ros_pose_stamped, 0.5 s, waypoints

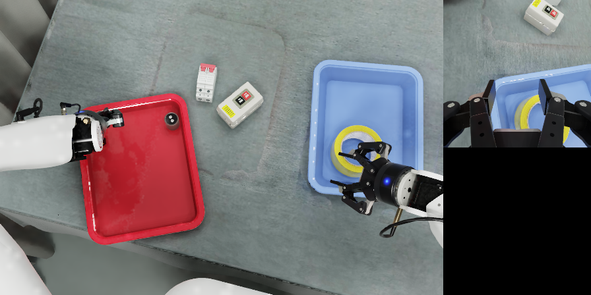R 412 -163 165, 24 64 -73, 97 -7 25, 54. L 423 367 98, 49 20 -85, -38 93 0, 47. Camera 118 9 1237, 25 6 -97, 24 -97 0
right_pose: {position: {x: 0.4121, y: -0.1627, z: 0.1648}, orientation: {x: -0.652, y: -0.665, z: -0.333, w: 0.148}}
right_gripper: {position: 0.0539}
left_pose: {position: {x: 0.4230, y: 0.3668, z: 0.0977}, orientation: {x: -0.185, y: 0.943, z: 0.053, w: 0.272}}
left_gripper: {position: 0.0473}

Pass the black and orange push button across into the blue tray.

right_pose: {position: {x: 0.4122, y: -0.1629, z: 0.1649}, orientation: {x: -0.651, y: -0.666, z: -0.333, w: 0.148}}
right_gripper: {position: 0.0542}
left_pose: {position: {x: 0.4169, y: 0.3758, z: 0.0995}, orientation: {x: -0.190, y: 0.942, z: 0.054, w: 0.270}}
left_gripper: {position: 0.0459}
